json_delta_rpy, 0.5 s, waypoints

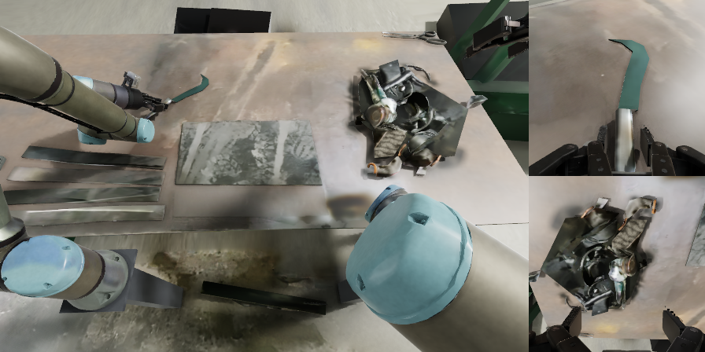R 370 -497 416, 48 0 -88, -1 100 -1, 87. L 647 378 21, 54 -45 -71, -64 -77 0, 39. Camera -114 0 749, 50 -2 -87, -3 -100 1

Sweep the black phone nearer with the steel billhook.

{"left": {"position": {"x": 0.4, "y": 0.0, "z": -8.8}, "rotation": {"roll": 0.0, "pitch": -0.2, "yaw": 0.0}}}
